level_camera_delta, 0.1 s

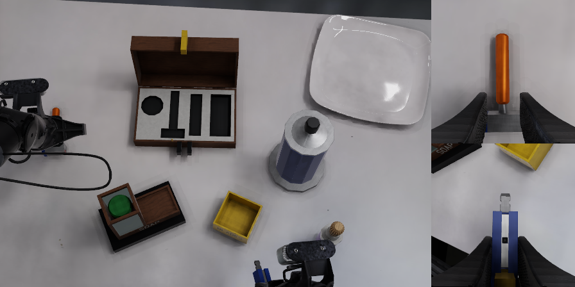R 81 858 112, -47 83 30, 88 45 15, 20. L -315 932 413, -4 92 39, 100 1 7, 28. Camera 985, 0 92 39, 100 0 0

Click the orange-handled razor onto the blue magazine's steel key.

R500500500500500500480 L499512506500500500498
